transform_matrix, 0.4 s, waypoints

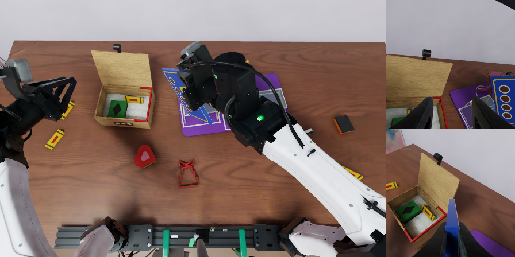R 383 57 321, 67 62 -40, 68 -73 0, 9. L 347 320 342, 85 -45 -27, -33 -85 41, 32. Camera 67 36 793, 35 -1 -94, 0 -100 1
right matrix: 0.297 0.680 0.671 0.383 0.271 -0.733 0.623 0.057 0.916 -0.003 -0.402 0.321; gripper: 0.009
left matrix: 0.415 -0.326 0.849 0.347 0.258 -0.853 -0.454 0.320 0.873 0.407 -0.270 0.342; gripper: 0.032

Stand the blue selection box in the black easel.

right matrix: 0.308 0.692 0.653 0.371 0.243 -0.721 0.649 0.051 0.920 -0.041 -0.390 0.326; gripper: 0.000
left matrix: 0.414 -0.327 0.850 0.347 0.257 -0.853 -0.454 0.320 0.873 0.406 -0.269 0.343; gripper: 0.033
